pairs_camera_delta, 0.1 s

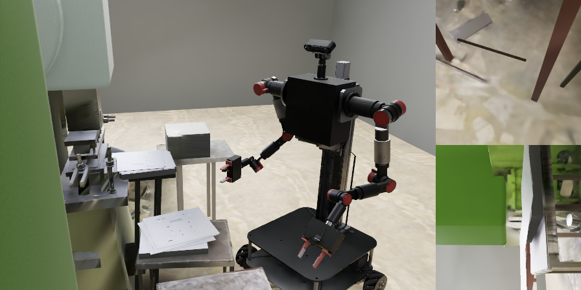R 26 170 2163, -60 28 -75, 0 94 35, 70. L 358 455 1522, -58 79 -19, -61 -27 75, 70. Base. Head 0 36. Camera 979, 0 -94 -34

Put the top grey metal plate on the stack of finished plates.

R: position x=+0 y=+0 z=+0 | L: position x=+0 y=+0 z=+0 rotation rx=+0.0 ry=+0.0 rz=+0.1 | base forward=+10 left=+2 turn_left=+0.8
